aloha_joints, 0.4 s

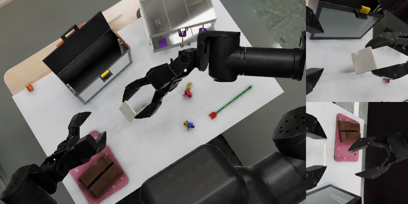R joints -24 -54 55 -110 -23 14 46, 328 -21 143, -7 78 -62, 100 8 0, 56. L joints -45 71 -84 -126 16 23 -12, 349 102 124, 37 -57 -73, -91 -8 -40, 72. Camera 145 22 1338, 14 -9 -99, -54 -84 0
[-0.785, 1.237, -1.473, -2.194, 0.279, 0.399, -0.205, 0.66, -0.414, -0.937, 0.965, -1.920, -0.393, 0.244, 0.809, 0.52]

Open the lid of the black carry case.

[-0.866, 1.322, -1.638, -2.309, 0.532, 0.694, -0.182, 0.67, -0.414, -0.937, 0.965, -1.920, -0.393, 0.244, 0.809, 0.14]
